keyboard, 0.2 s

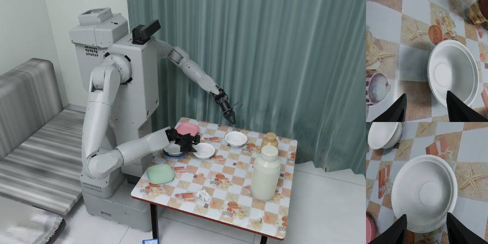R 70 1207 1502, 67 67 33, -7 50 -86, 44. L 326 1215 1767, 44 68 -58, -29 -50 -81, 45. Camera 1303, 0 56 83, 100 0 0

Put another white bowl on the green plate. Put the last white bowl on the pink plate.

R> f2 s26 i1 e6 z2
